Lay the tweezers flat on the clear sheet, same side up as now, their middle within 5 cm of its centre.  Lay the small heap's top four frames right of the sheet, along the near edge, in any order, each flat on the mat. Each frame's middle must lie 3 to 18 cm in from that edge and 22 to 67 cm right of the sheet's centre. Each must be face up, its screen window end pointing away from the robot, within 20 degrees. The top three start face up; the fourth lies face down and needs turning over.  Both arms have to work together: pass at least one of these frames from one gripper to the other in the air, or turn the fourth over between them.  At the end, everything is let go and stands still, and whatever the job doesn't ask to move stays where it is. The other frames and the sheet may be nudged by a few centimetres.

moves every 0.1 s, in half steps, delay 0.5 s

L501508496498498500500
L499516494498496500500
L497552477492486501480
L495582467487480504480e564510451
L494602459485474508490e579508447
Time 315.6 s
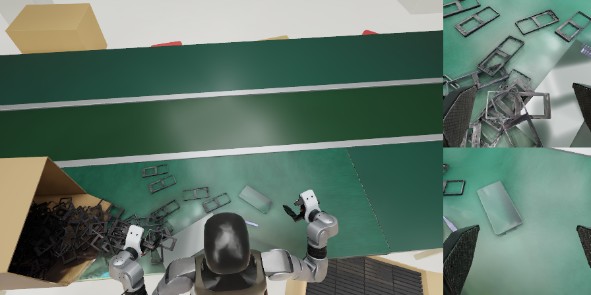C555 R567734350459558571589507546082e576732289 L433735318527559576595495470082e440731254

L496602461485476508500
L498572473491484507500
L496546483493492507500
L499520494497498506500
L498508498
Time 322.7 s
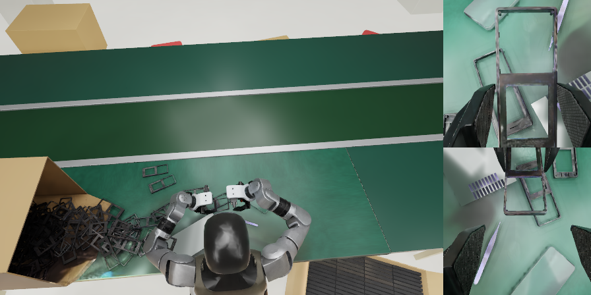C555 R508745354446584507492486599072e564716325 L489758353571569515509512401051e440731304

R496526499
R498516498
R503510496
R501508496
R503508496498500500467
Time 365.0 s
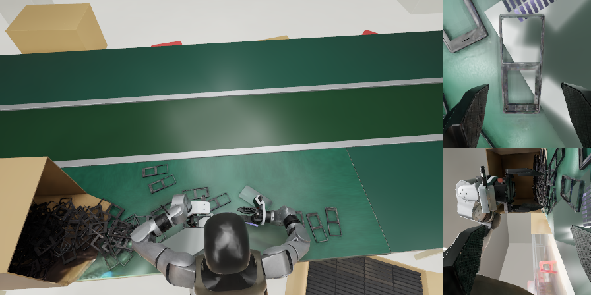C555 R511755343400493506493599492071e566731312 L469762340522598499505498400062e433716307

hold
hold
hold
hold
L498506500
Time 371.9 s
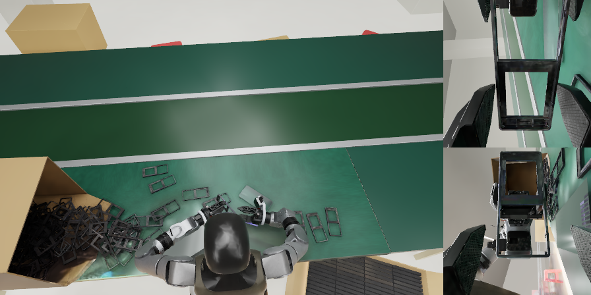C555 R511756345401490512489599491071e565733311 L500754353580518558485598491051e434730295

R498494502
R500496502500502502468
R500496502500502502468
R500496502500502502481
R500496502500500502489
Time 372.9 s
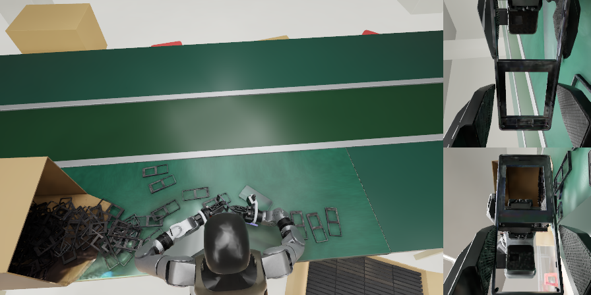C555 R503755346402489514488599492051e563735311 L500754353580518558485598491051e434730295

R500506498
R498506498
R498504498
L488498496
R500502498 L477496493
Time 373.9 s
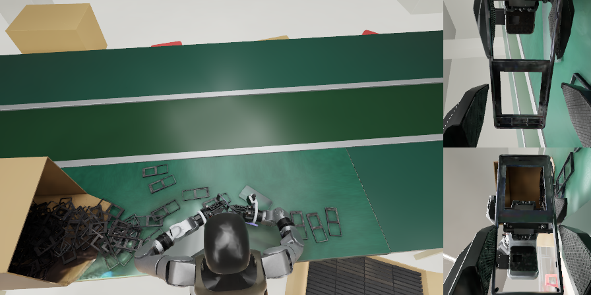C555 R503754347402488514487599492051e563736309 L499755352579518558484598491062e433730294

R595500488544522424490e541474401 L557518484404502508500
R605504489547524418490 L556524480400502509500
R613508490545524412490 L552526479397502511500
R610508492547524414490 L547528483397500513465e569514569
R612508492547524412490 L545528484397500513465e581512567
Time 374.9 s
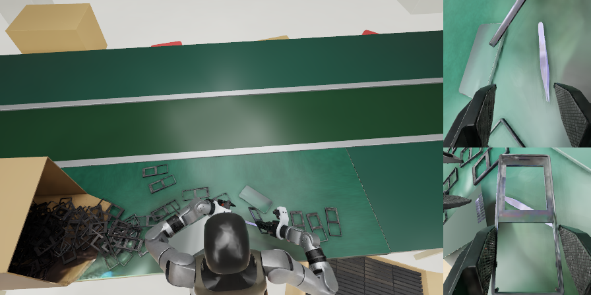C555 R539765336437561548575563518051e579724275 L511760345575566505471539413040e442727311

R529502494510504475490e485502482 L504494503
R513502494502500488490 L501494504
R505504493 L504494503
R503504492 L504492503
R503504490 L504494501
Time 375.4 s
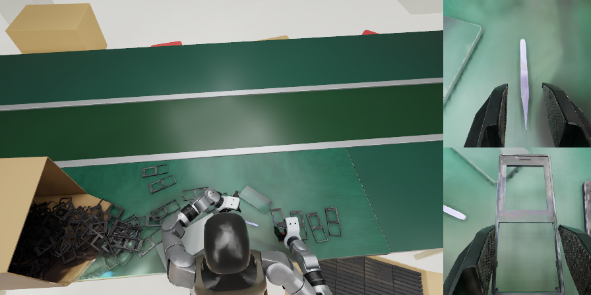C555 R561766335484565574599509513051e574721259 L516763344571566478471499404028e454727318

R503506490 L502496500
R503504492
R503502496
hold
hold
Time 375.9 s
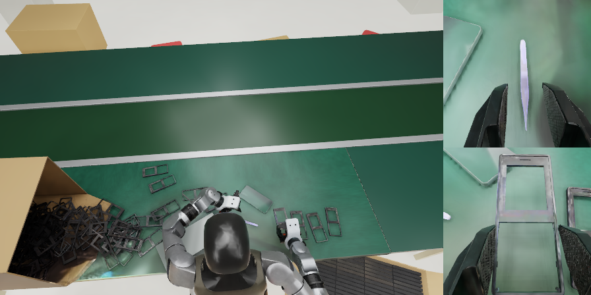C555 R563766335489564576599502513051e572721258 L516763345571566477471498404028e455727319

hold
hold
R500508500 L502506498
R500516502 L506514499498498498500
R500538500 L515536494499498496500
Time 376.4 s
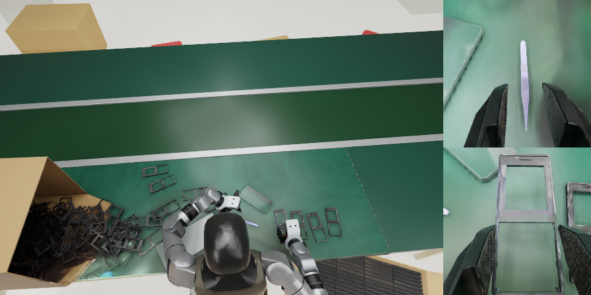C555 R563767334489565575599501513051e572721257 L516762345571566477471498404028e455727319

R500552502 L522556491499496494500
R500548500 L517556494
R498534500 L510546498500496498500
R496520499 L502536500
R498516502 L498532500
R498510502 L498526500
R497504504 L496524499
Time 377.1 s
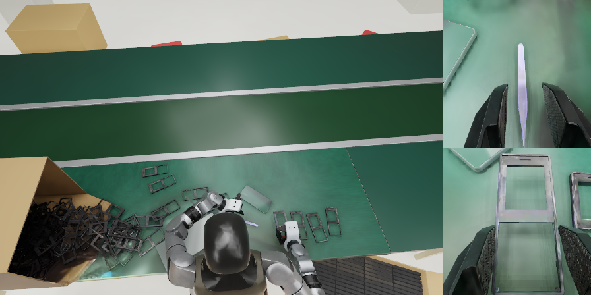C555 R564773334490565576599501512051e571724258 L520768343574563476471497404028e457730318

R495500503 L496518499
R495500503 L496514499
R496500501 L498510498
R496500501 L499508496
R498500502502500502514 L498508498500500502471
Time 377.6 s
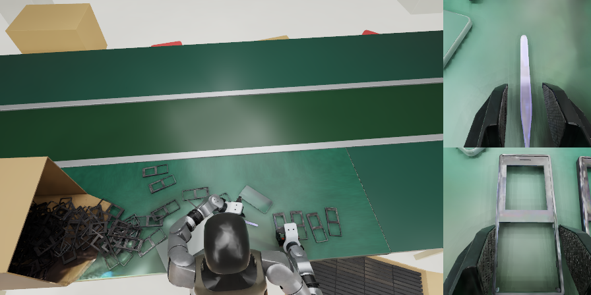C555 R564777334490565575599500512051e570726258 L521774343575562477473498404028e460732317

R498500502502500500512 L499506496500500502471
R500500502500500500508 L498506498500500502486
L498504498500500502492
L498504498500500502492
L498504498500500500492
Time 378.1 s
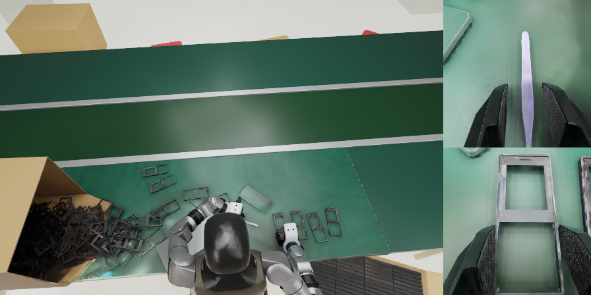C555 R563777334490565575599501512052e570726258 L521775343575562477473498404021e461733317

R500486500 L498490498
R500474500 L496478497
R500432502511502510500 L477454491500494500492
R497398506519504519500 L460432486500486498492
R497400510523504524500 L427438471501472496492
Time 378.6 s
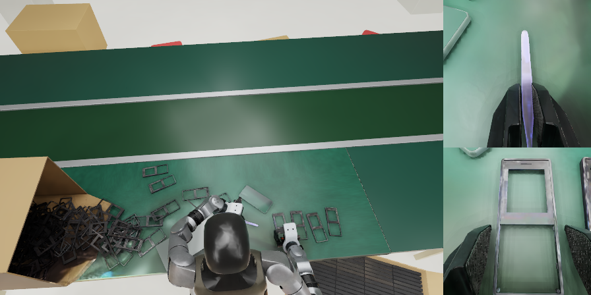C555 R563777334490565576599501513062e570726258 L521775343575562477473498404008e460733316

R494418513523502522500 L405454460501464494492
R499454510516502515500 L384468452503458492492e392494381
R501478504509502507500 L381466454505458491492e408478367
R502494500 L374466461509456493492
L369466469513454494492
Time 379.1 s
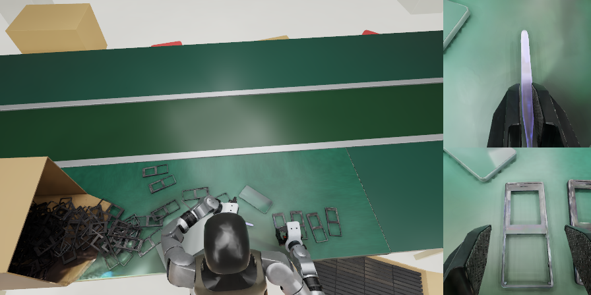C555 R563766334487560579599506512062e570722256 L514770340574565482479497402008e451731312

L384470475513460494492
R504502499 L397474485515464494492
L431498504515476496492e501484452
L454524509512484498492e510522473
L478532515510494501492
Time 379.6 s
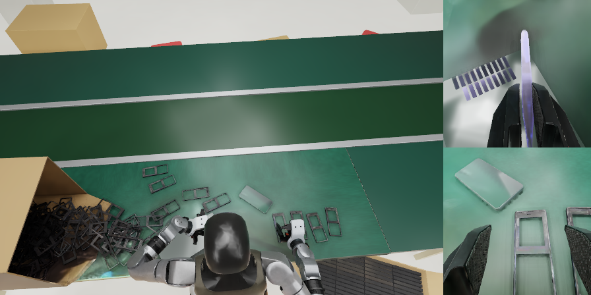C555 R562758336483551584598513513062e570720254 L484769326575566505514492401008e430727286

L482534501
L490524497
L493518495
L494510497
L494506497
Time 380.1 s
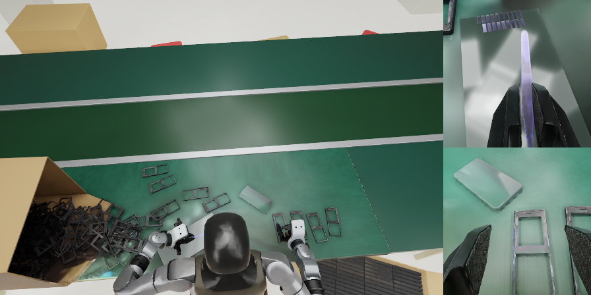C555 R562758336483551584598513512062e570720253 L468770323574562526535497406008e426719271

L494504497498500500520
L494502497498500500520
L494500497500500500515
L494500497
L494500499
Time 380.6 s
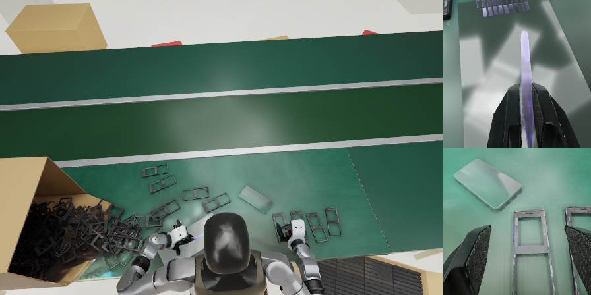C555 R562758336483551584598513512062e570720253 L467774323573563526535499406008e428723271

L496500501
hold
L498486502
L498474500
L503432505504510501500
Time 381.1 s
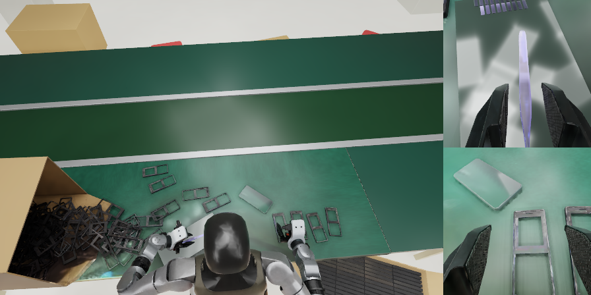C555 R562758336483551584598513512062e570720253 L467775322574562526535498406027e428723271

Re508490501 L507396509510520499500
Re508490501 L509404509512522500500
L511428510511520496500
L509460509509512495500e500496502
L503480505504504499500
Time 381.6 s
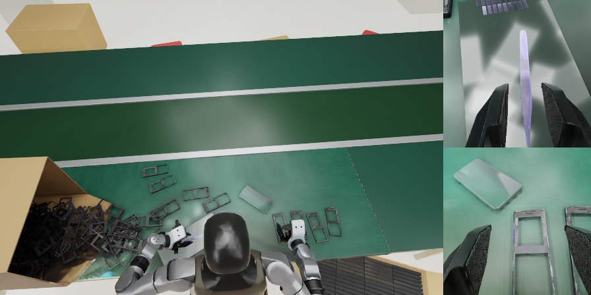C555 R562758336483551584598513512062e570720253 L466772322573564525534499406027e427720271

L502492502
hold
L501498504
hold
hold
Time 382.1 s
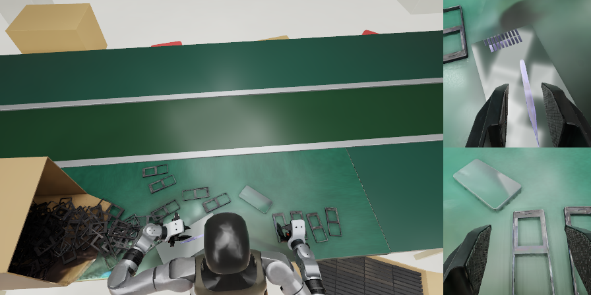C555 R562758336483551585598513512062e570719254 L466757324576563519521505402027e424711273

hold
hold
hold
hold
hold
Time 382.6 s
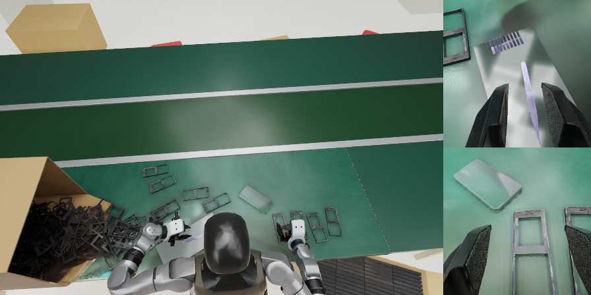C555 R562758336483551585598513512062e570719254 L466757324575563520521505402027e424711272

hold
hold
hold
hold
hold
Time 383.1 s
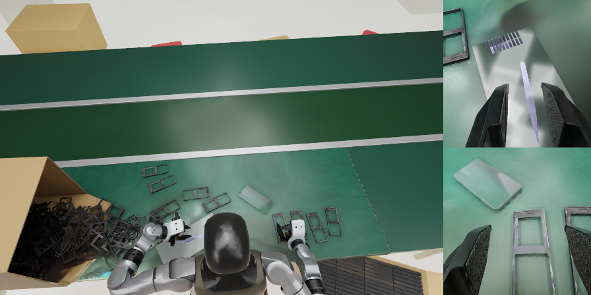C555 R562758336483551584598513512062e571719254 L466757324575563519521505402027e424711272

hold
hold
hold
hold
hold
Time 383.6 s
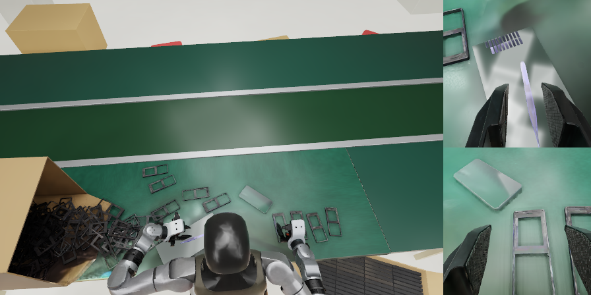C555 R562758336483551584598513512062e571719254 L466757324575563519521505402027e424711272

done
